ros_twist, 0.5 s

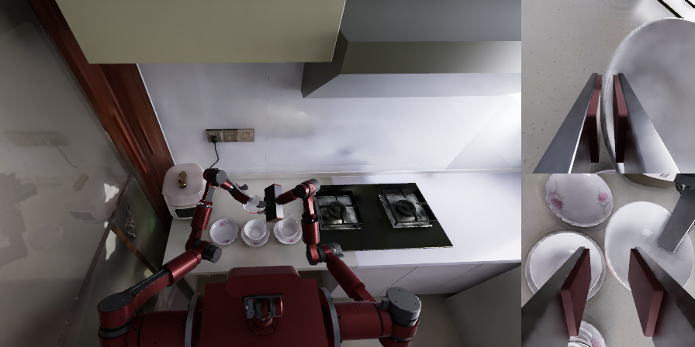R 513 -18 204, 22 57 -79, 96 1 27, 26. L 615 35 153, 8 -60 -80, -83 -48 28, 7. Camera -119 19 1201, 66 -4 -75, -5 -100 1

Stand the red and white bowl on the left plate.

right_twist: {linear: {x: -0.005, y: -0.014, z: 0.014}, angular: {x: 0.00, y: 0.00, z: -0.01}}
right_gripper: {position: 0.030}
left_twist: {linear: {x: -0.003, y: 0.002, z: -0.003}, angular: {x: 0.00, y: 0.00, z: 0.01}}
left_gripper: {position: 0.000}
